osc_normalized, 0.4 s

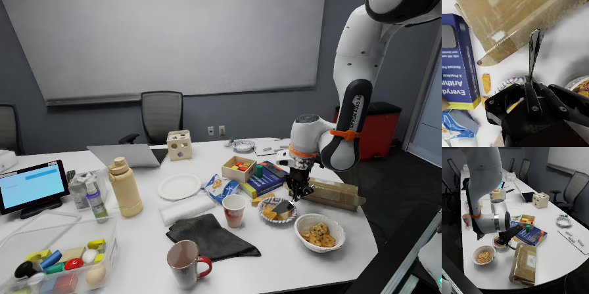R 443 -13 66, 8 -7 -99, -99 12 -9, 7. Camera 18 590 630, 77 -48 -42, -56 -83 -7

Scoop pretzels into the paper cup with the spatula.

[0.000, 0.000, 0.041, 0.192, -0.025, -0.007, 0.99]
